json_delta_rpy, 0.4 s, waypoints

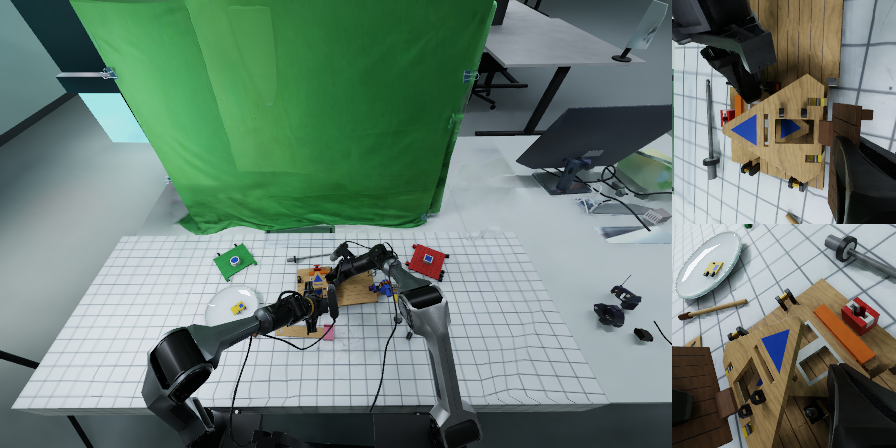R 440 4 35, 3 77 -64, 86 -35 -38, 0. L 314 33 71, 45 -20 -87, -89 -12 -43, 4. Camera -58 -43 899, 65 2 -76, 2 -100 -1

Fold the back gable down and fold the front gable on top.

{"right": {"position": {"x": 0.1, "y": -0.1, "z": -0.2}}, "left": {"position": {"x": -3.1, "y": 0.1, "z": 1.8}, "rotation": {"roll": -0.3, "pitch": 0.5, "yaw": -0.1}, "grip": 0.00}}
